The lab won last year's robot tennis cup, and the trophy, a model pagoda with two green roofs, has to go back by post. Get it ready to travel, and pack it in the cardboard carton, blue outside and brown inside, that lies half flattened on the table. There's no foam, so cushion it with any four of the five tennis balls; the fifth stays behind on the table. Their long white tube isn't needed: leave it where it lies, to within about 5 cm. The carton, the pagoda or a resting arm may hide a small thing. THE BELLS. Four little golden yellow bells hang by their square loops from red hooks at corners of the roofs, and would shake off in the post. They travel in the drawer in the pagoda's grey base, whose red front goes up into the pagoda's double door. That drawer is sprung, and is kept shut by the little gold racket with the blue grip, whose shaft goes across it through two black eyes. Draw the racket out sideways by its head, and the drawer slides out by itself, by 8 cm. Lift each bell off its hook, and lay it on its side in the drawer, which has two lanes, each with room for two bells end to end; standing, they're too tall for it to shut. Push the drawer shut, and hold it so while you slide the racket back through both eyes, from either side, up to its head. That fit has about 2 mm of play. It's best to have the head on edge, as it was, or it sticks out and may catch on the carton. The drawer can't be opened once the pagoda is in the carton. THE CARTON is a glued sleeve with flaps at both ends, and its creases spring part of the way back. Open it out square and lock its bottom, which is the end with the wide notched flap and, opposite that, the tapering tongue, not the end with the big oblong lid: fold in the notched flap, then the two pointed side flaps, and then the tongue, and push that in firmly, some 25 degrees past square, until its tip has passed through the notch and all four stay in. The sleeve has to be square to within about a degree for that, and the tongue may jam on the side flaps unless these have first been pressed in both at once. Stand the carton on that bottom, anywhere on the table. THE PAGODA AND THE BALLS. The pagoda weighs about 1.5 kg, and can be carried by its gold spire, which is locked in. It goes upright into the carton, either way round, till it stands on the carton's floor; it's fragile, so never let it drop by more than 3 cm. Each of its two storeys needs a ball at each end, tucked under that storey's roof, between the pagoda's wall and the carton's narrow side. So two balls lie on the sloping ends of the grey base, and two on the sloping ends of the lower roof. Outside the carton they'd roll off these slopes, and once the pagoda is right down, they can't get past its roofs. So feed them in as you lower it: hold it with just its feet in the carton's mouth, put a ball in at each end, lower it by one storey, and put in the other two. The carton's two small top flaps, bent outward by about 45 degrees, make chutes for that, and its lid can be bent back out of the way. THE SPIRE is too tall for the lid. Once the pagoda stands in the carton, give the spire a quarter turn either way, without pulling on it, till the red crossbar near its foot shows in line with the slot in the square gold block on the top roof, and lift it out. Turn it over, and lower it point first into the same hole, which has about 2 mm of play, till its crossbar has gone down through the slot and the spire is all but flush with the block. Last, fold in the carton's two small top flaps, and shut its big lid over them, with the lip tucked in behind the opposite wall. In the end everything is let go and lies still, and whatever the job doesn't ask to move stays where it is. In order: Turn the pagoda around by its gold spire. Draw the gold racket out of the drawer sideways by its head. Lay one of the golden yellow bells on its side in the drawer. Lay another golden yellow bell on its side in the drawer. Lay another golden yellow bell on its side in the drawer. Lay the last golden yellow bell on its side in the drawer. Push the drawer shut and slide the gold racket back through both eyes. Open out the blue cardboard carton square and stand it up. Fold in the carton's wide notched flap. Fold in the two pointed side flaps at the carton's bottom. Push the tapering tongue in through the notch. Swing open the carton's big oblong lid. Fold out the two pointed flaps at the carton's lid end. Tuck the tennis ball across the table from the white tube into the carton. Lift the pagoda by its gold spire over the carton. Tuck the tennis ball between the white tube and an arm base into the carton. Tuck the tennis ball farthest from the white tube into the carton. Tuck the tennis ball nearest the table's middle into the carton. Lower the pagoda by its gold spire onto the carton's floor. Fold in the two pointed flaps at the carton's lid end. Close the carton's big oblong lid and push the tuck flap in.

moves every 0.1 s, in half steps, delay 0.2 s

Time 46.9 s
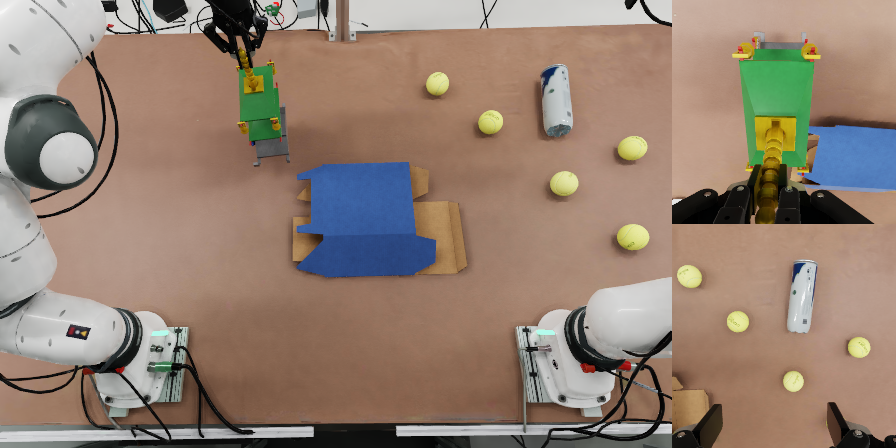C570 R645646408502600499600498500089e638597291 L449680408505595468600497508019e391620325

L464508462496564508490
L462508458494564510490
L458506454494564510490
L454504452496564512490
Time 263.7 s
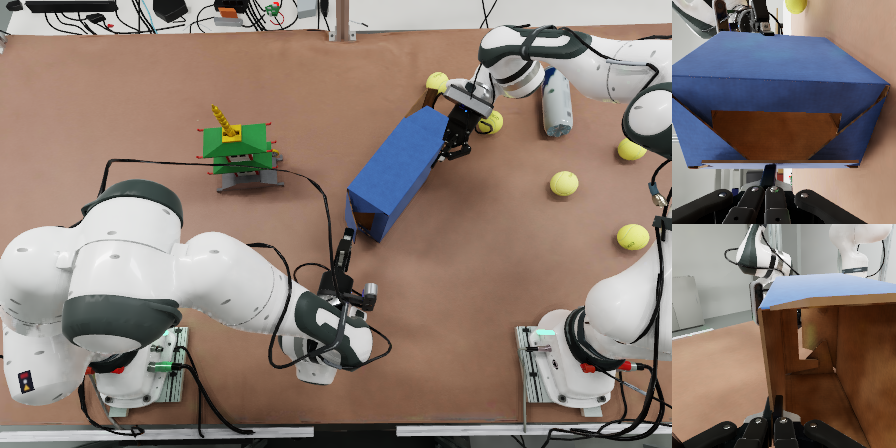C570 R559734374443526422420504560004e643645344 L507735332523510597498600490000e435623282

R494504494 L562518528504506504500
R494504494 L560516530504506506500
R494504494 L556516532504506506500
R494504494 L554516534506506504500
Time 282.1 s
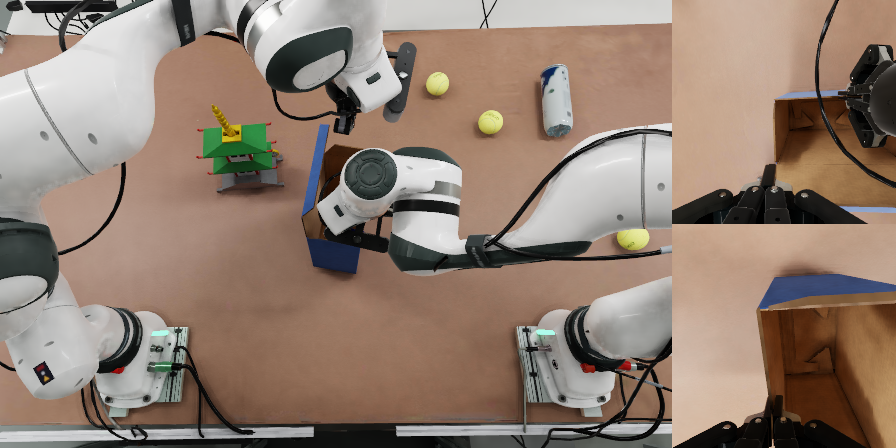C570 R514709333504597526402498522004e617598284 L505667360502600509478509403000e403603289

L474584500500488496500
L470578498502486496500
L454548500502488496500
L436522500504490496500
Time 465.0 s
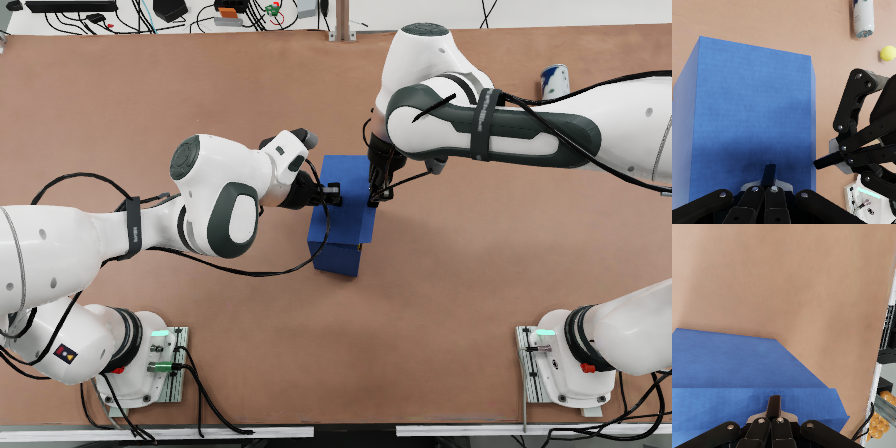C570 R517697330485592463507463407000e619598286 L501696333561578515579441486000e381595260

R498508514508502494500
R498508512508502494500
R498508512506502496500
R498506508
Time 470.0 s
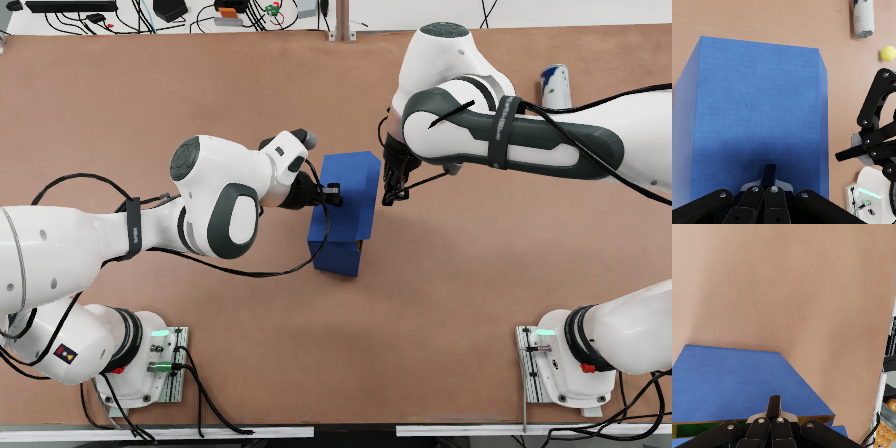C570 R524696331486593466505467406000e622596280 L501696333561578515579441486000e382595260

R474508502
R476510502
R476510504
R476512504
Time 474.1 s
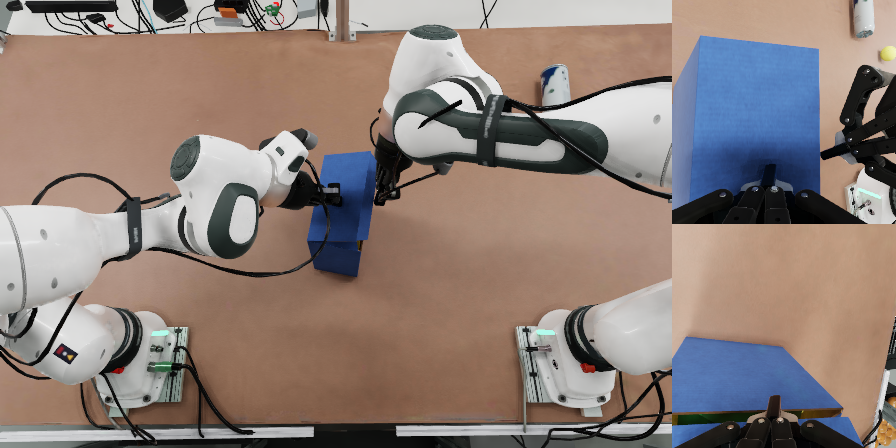C570 R520698332486593466506467406000e620597283 L501696333561578515579441486000e382595260

R478498498
R474500500
R468502500
R464502502
R464500502
R466498502
R468496502
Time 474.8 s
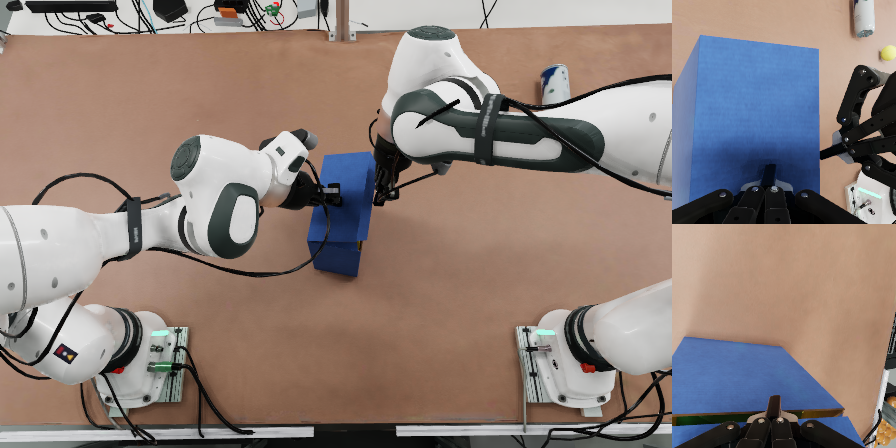C570 R520699332486593465507466406000e620597284 L501696333561578515579441486000e382595261

R470494502
R472492500
R474492500
R478492502
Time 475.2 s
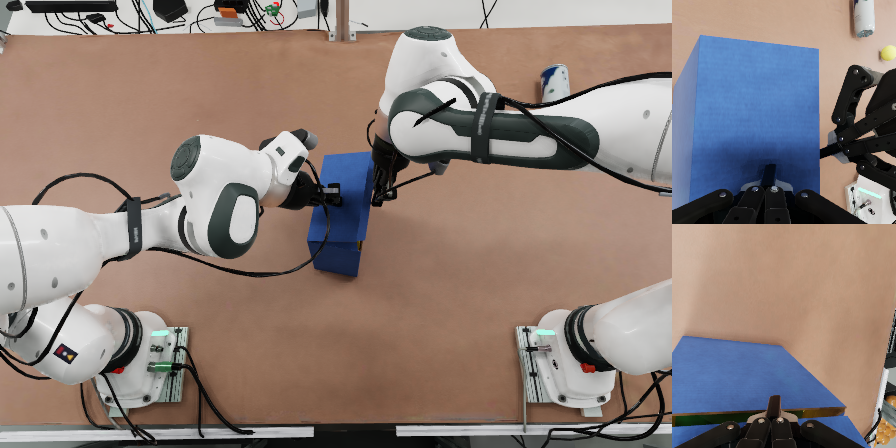C570 R519699332486592465506465407000e619598286 L501696333561578515579441486000e382595261

R492496506
R500500508
R502500506
R502500506
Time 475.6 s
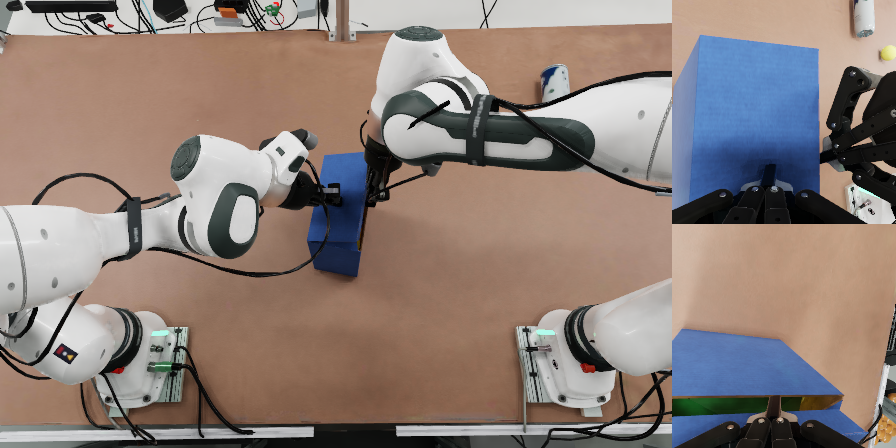C570 R516698331486593465506466406000e618598287 L501696333561578515579441486000e382595261

R502500506
R502500506
R502500506
R502500506
R504502504
R504500504
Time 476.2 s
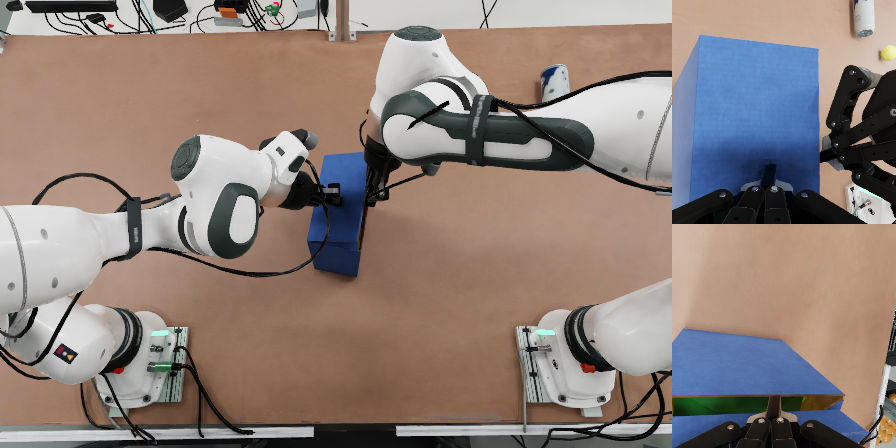C570 R516698331486593466506466406000e618598287 L501696333561578515579441486000e382595261

R504500504
R504500504
R504500504
R504502502
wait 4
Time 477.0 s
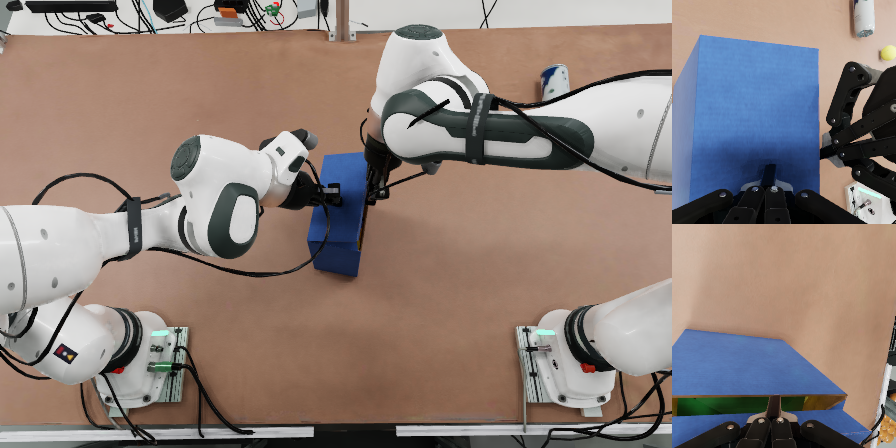C570 R516698332486593466505466406000e618598287 L501696333561578515579441486000e382595261

L500502500
R504502498 L502502500
R504504498 L502504498
R504504498 L502506498
R506508496 L502508498
R506510496 L504510500
R506512496 L504510500
R506514496 L504512500
R506512496 L504512500
R506510496 L504510500
R506508496 L504510500
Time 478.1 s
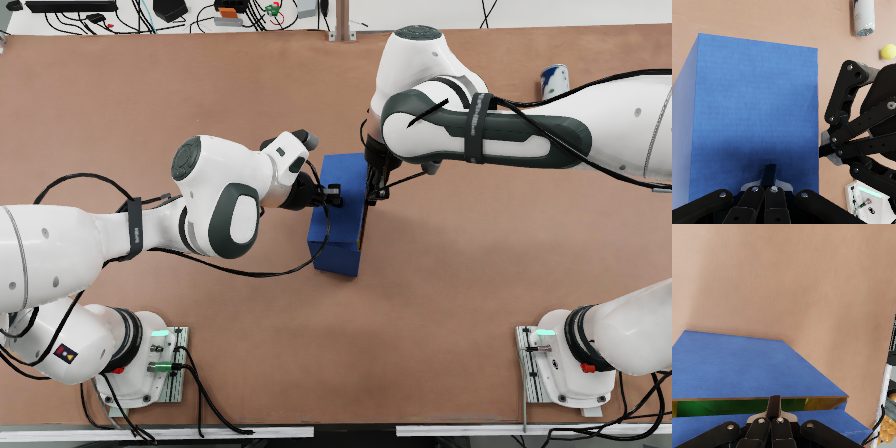C570 R516699332486593465505466406000e618599287 L501696333561578515579441486000e382595261

R506508496 L502508500
R506506496 L502508502
R504504496 L502506502
R504500496 L502504502
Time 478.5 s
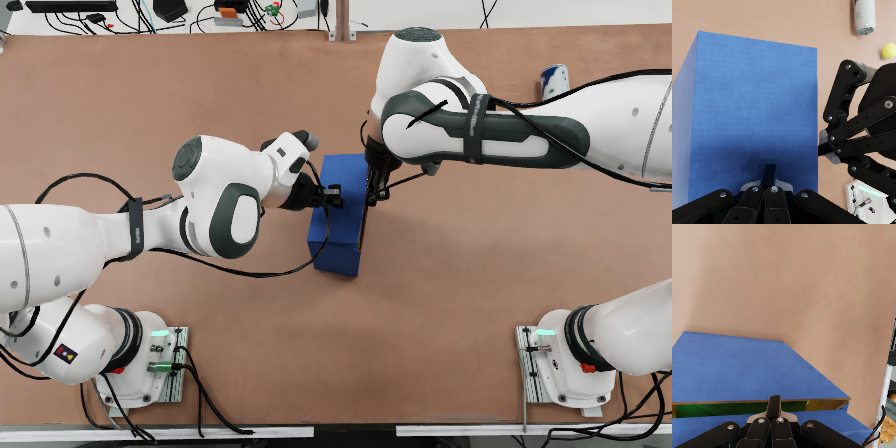C570 R516700332486593465505466406000e618599288 L501697332561578514579441486000e382595261

R504496496
R502494496
R502492496
R502492496
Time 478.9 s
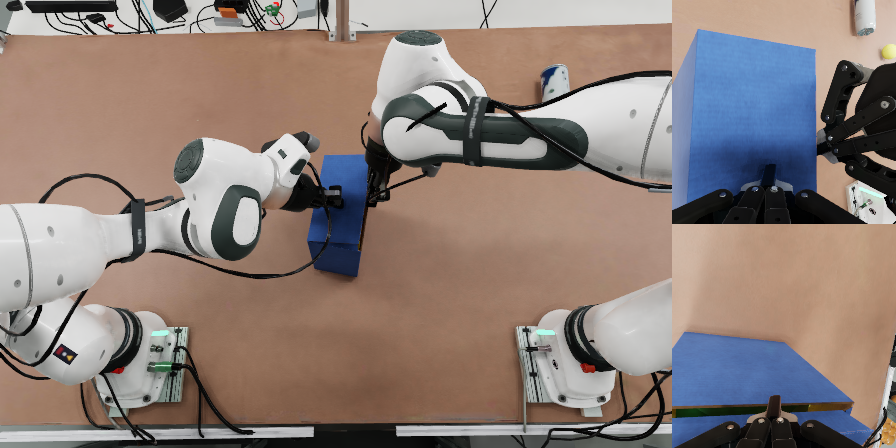C570 R516701332486593466506466406000e618599288 L502697332561578515579441486000e382595262

R502494496
R502494496
R502496496
R500498496
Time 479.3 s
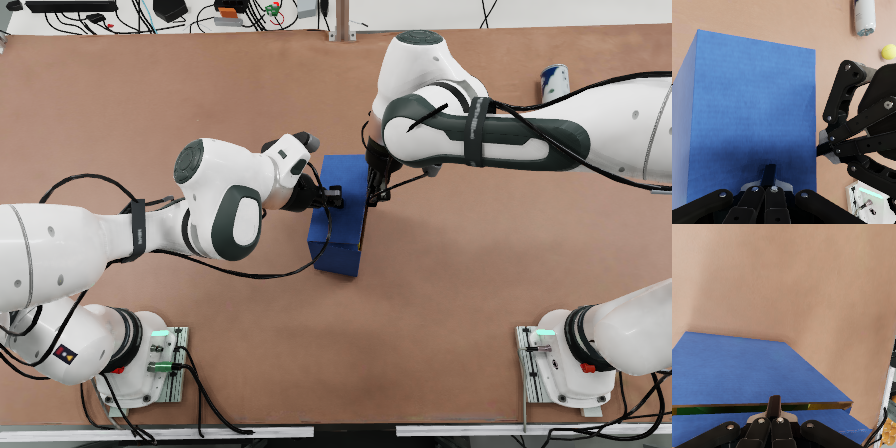C570 R517700332486593466506467406000e618598287 L502697332561578515579441486000e383595262

R500500496
R500502496
R500502496
R500502496 L500502502
R500502496 L500504502
L500506502
L502506502
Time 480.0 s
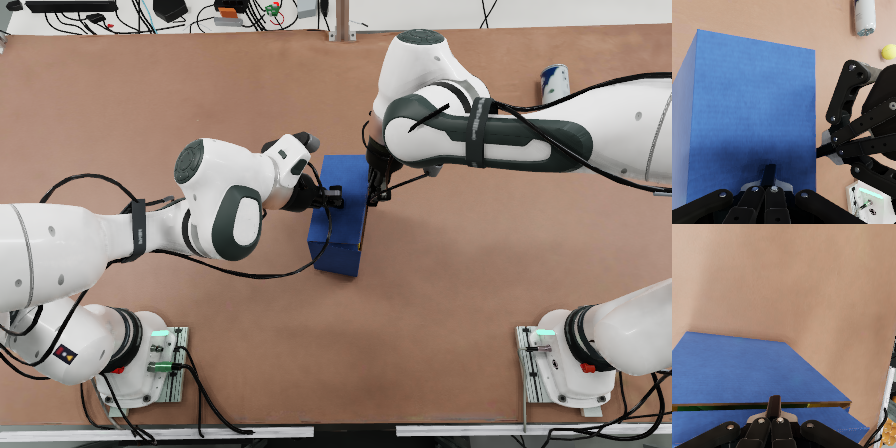C570 R517700332486593466506467406000e618598287 L502698332561578515579441486000e383595262

L502506502
L502506502
R500500500 L500506500
L502508500
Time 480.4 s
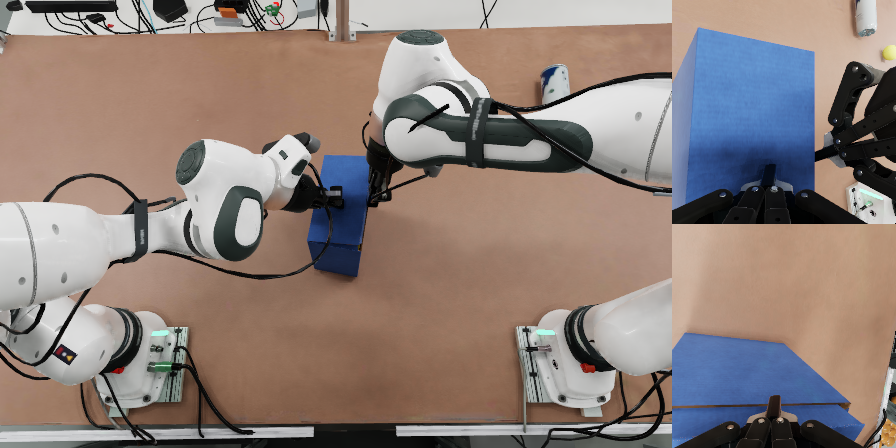C570 R517700332486593466506467406000e618598287 L502698333561578515579441486000e383595263

R506500498 L502508500
R510500498 L502510500
R516498498 L502512500
R522496498 L502512500
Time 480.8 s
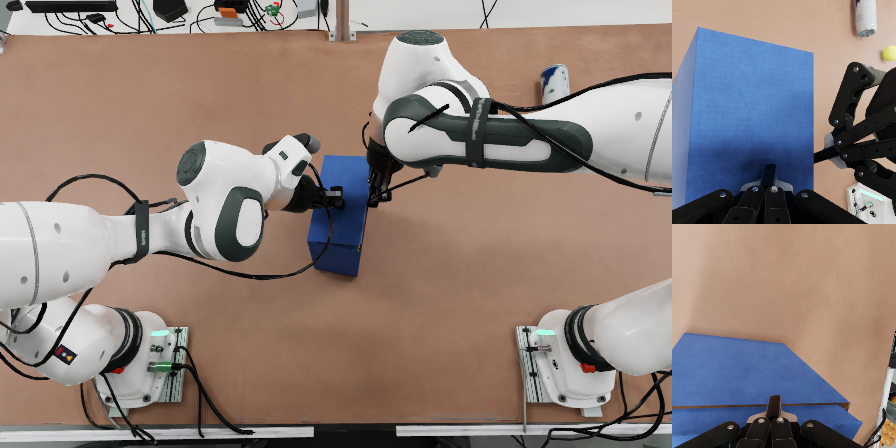C570 R517700332486593466506466406000e618598287 L502699333561578515579440486000e384595263

R532486498 L502512500
R542476498 L504512500
R552462496 L504512500
R558450496 L504510498
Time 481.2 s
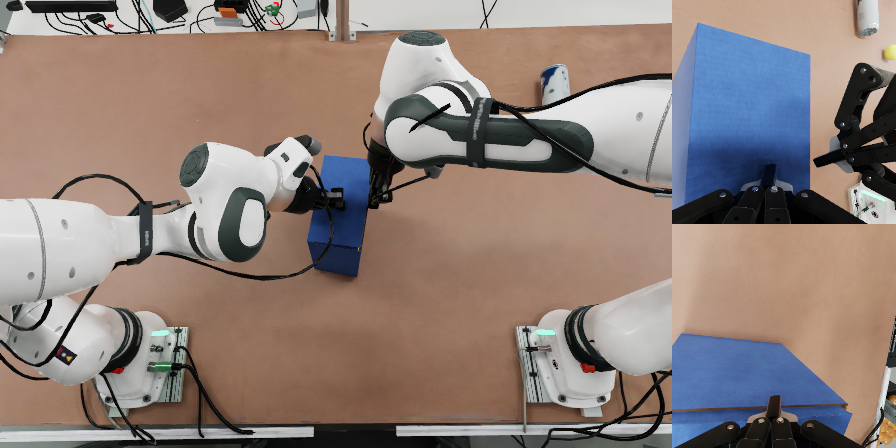C570 R518700331486593465506465406000e619598286 L502701333561578515579441487000e384595265

R560446494 L504506498
R558448494 L502504498
R550460496 L500504498
R536478498 L500504498
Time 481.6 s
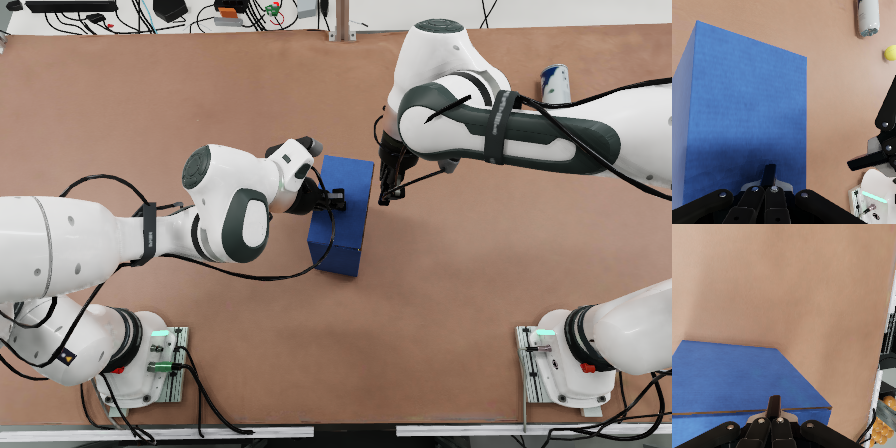C570 R523693330486593465506465406000e622596281 L503702333561578516579440487000e385595266

R526492500 L500504498
R520500500 L496494498
R516502502 L494486498
R516500502 L492480498
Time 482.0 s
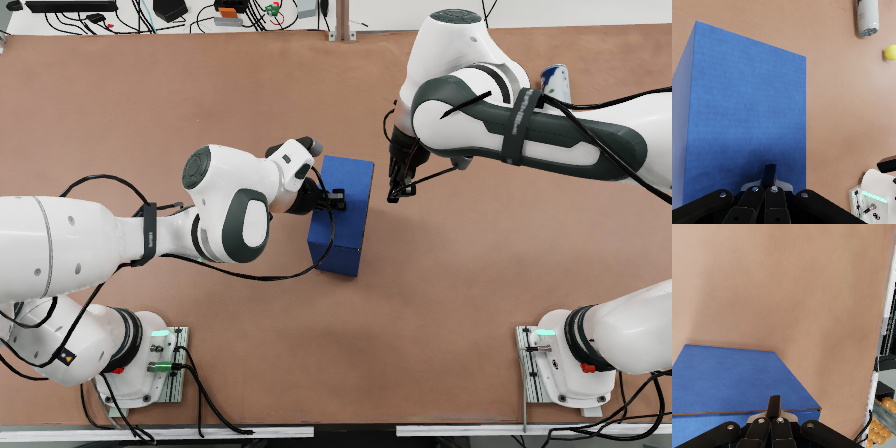C570 R526689329486593466506466406000e624595276 L503702333561578516579441486000e385595266

R514498504 L492478498
R510496502 L490474498
R506496500 L488468500
L486462500
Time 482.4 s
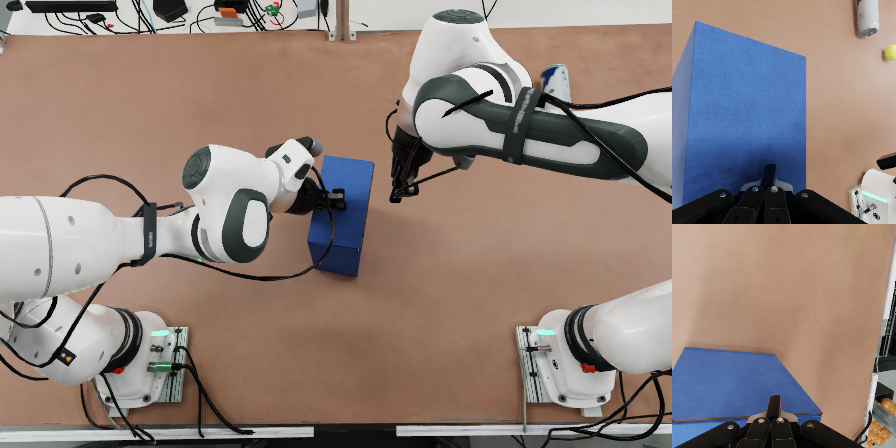C570 R528690330486593465506466406000e624595276 L503702333561578516579441486000e385595266

L484456502
L482452502
L480454504
L480456502
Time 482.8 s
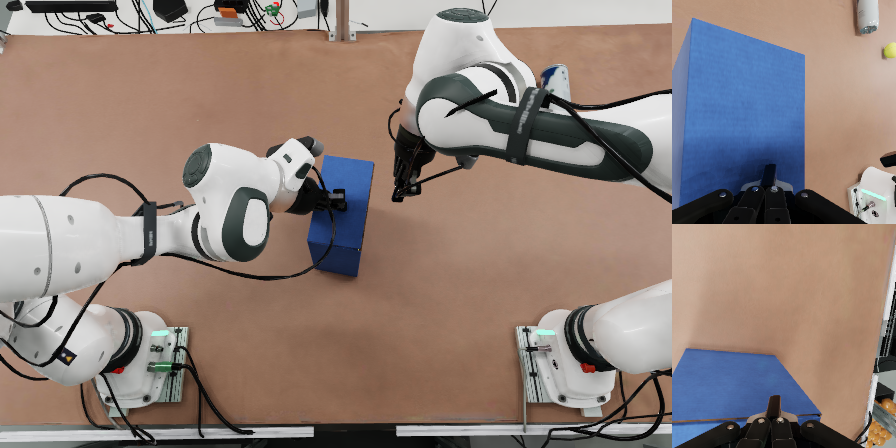C570 R529689330486593466506466406000e625595275 L503701332561578514579440486000e385595266

L478460502
L478462500
L478462502
L478464502
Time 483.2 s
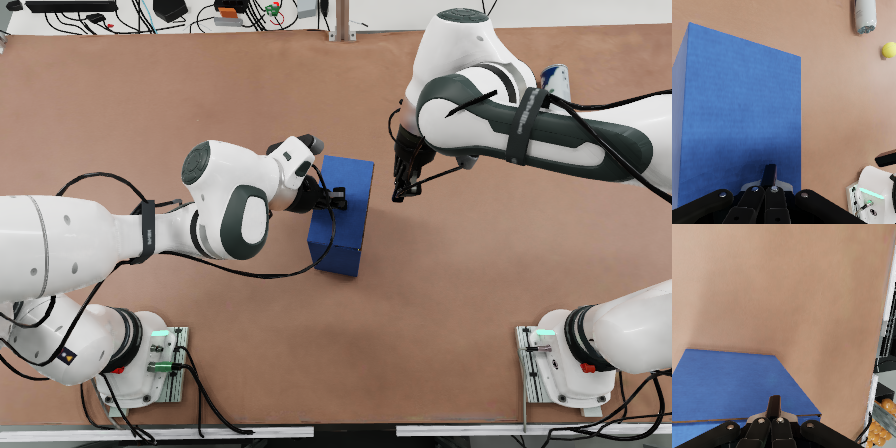C570 R529689330486593466506466406000e625595275 L504700333562578514579440486000e385595265

L480464502
L482468500
L486474498
L490482498
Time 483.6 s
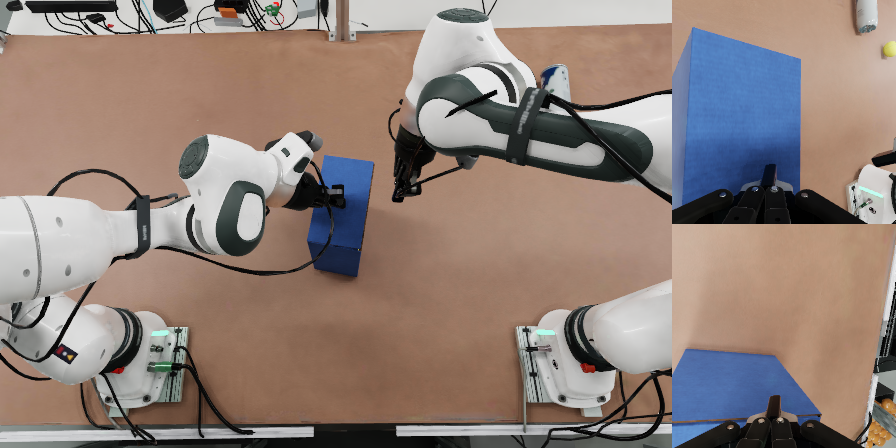C570 R529689330486593466506466406000e625595275 L502698333561578513579441486000e384595264

L496488498
L500496500
L506500500
L508502500
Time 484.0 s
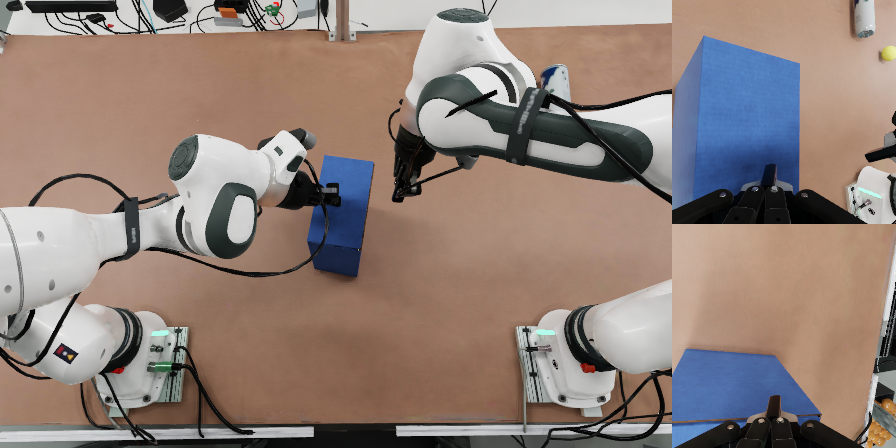C570 R529689330486593466506466406000e625595275 L500695333561578515579441486000e381595260

L508504500
L508504500
L508504500
L508504500
L508504500
L506504502
L506504502
L506504502
L506502504
L506500504
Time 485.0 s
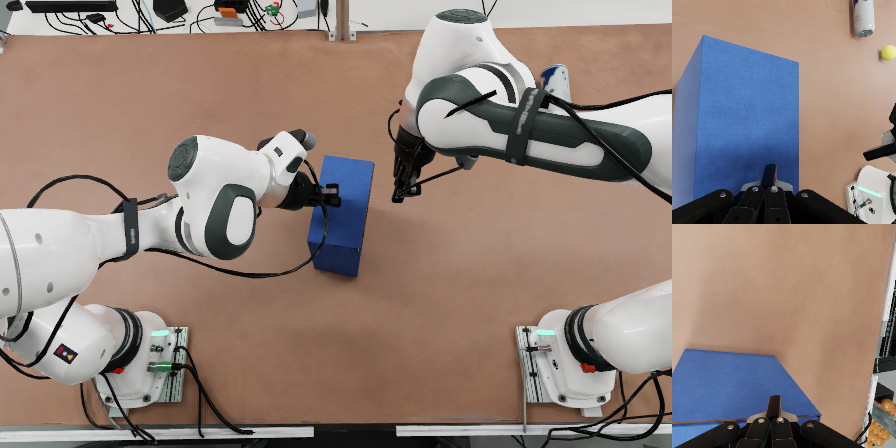C570 R529690330486593466506466406000e625595275 L500695332561578515579441486000e381595259

L506498504
L506496504
L504496504
L502498504
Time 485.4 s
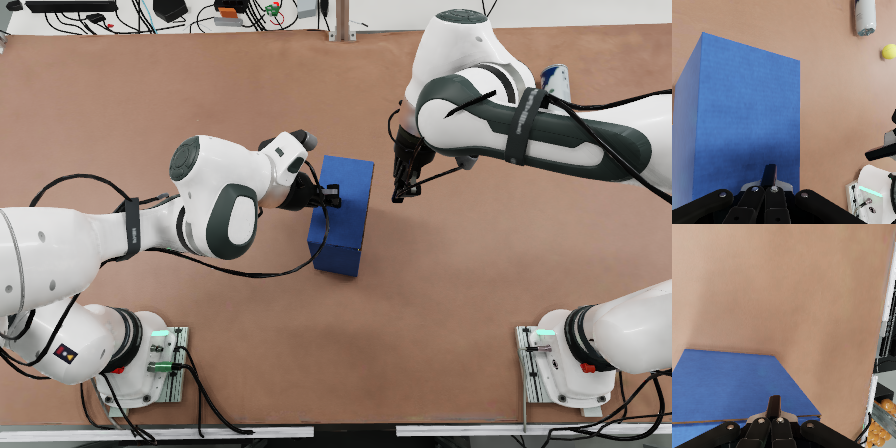C570 R529690330486593466506466406000e625595275 L501696332561578515580441486000e381595260

L500498504
hold
hold
hold
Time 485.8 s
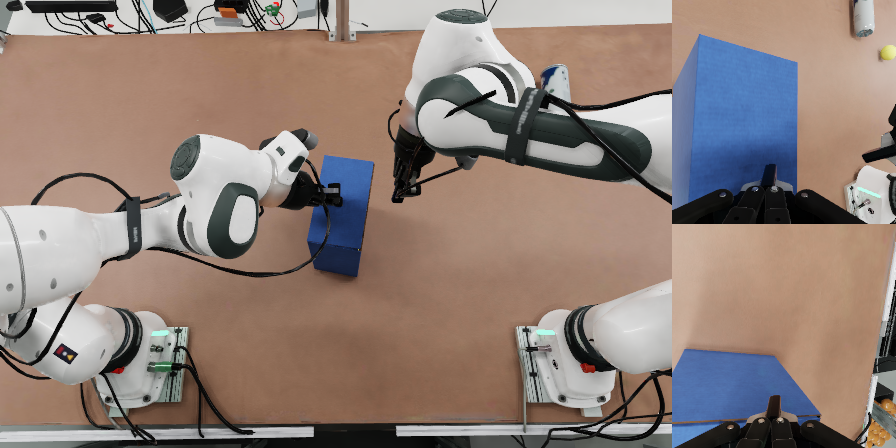C570 R529690330486593466506466406000e625595275 L501696333561578515579441486000e381595260

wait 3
R514482504500500500517 L486472506500500500517
R528462506500500500517 L474444510500500500517
R542442508500500500535 L462418514500500500534
R558428508500500498524 L448398510500500502522
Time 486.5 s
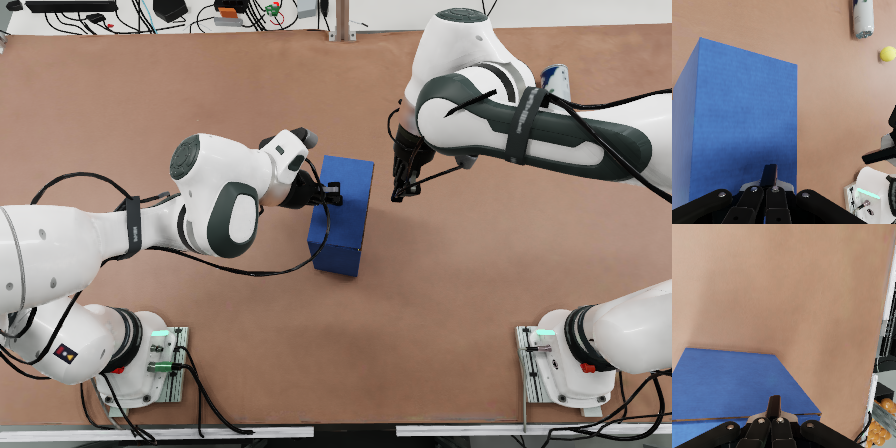C570 R528689330486593466506466406006e625595275 L501695334561578515579441486008e381595260

R566420506500500498536 L438388508500500502535
R570418504502500500525 L432388504500500502524
R556440500502500500518 L444420496500500502518
R540464498502500500509 L458454490500500504507
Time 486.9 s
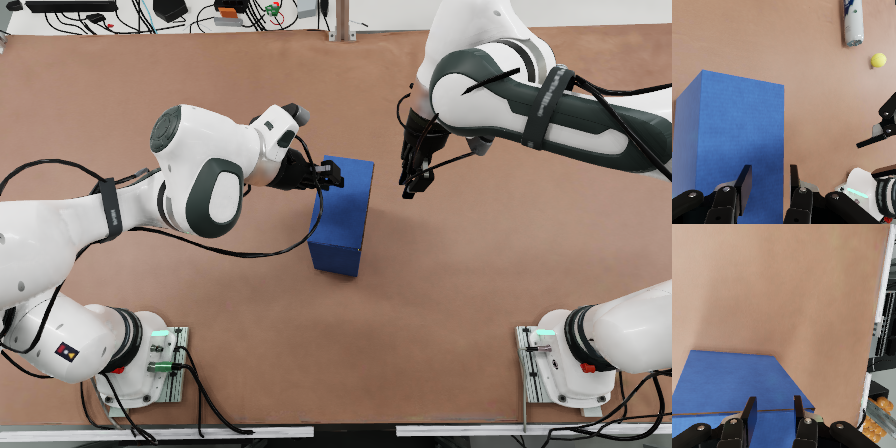C570 R533680332486593465505466406040e626595273 L498682338562577515579440486041e377596254

R528484494 L470482484
R522494492 L478498484
R520496492 L478502486
R520496492 L478500486
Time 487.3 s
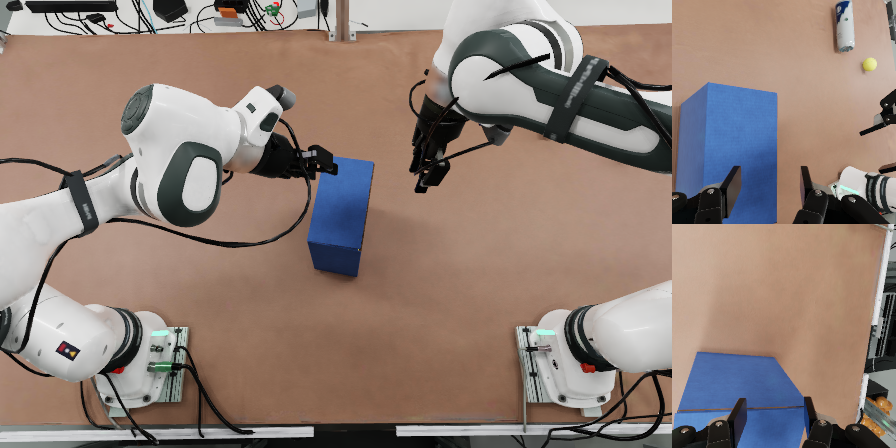C570 R536675333486593467505467406053e628594269 L494674339562577515578439485053e373597248

R518496494 L480498488
R516496496 L482496490
R512498496 L486498492
R508502496 L492502494
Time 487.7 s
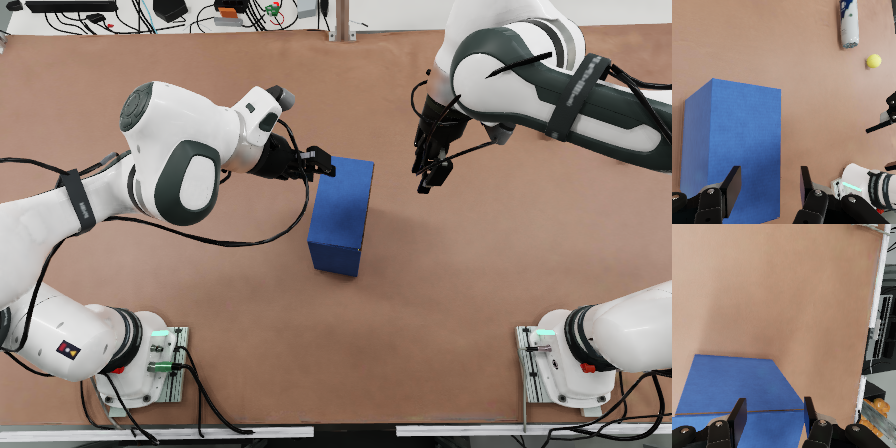C570 R538674332486593466506466406053e629594269 L493674338561578514579440486054e373597247

R504504496 L496504498
R500504498
L504502504
R496502502 L506500504
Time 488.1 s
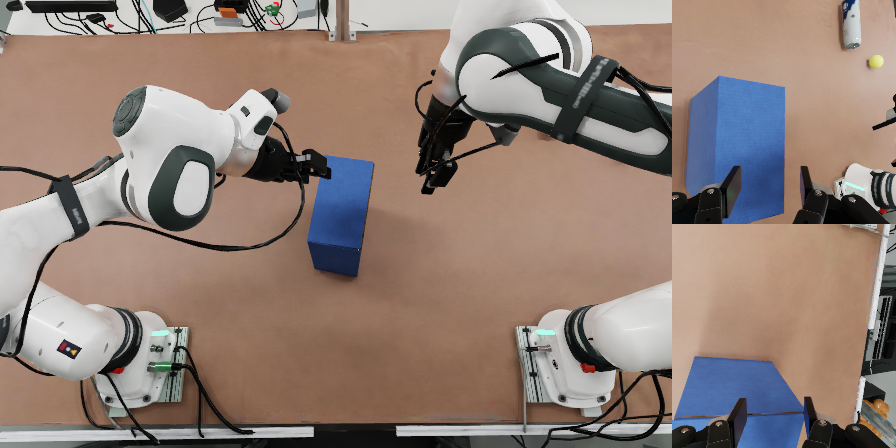C570 R539674332486593466505466406053e629594267 L491674336560578515580441486054e372598244

R496500504 L506500504
R496500504 L506500502
R496500504 L506500502
R496500504 L506500502
R496500502 L506500502
L506500502
L506500502
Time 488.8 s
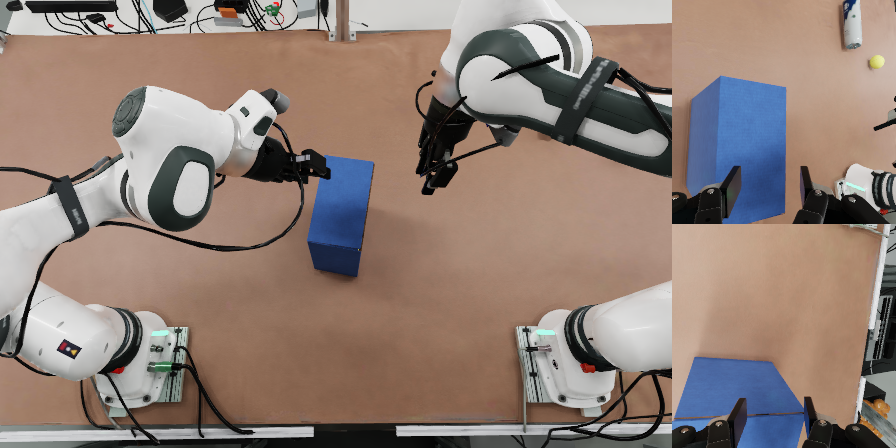C570 R539674332486593466505466406053e629594267 L491674337560578515580441486054e372598244

L506500502
L506500502
L506500502
L506500502
L506500502
L506500502
L506500502
L504500502
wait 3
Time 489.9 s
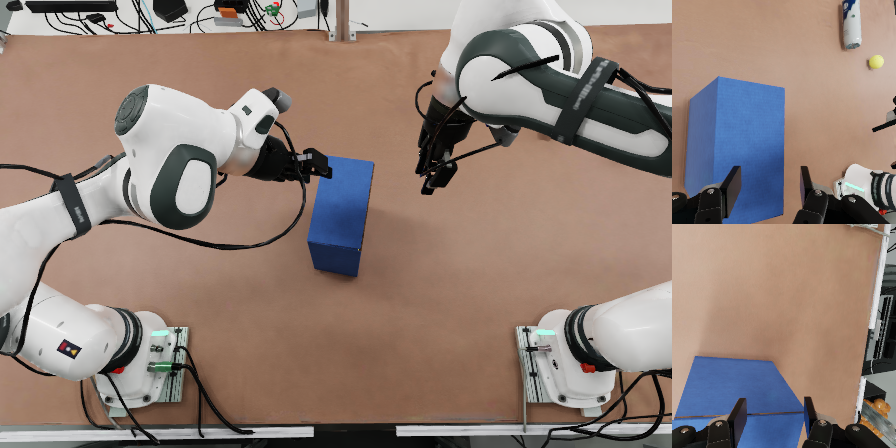C570 R539674332486593466505467406053e629594267 L491674337560578515580441486054e372598245

done
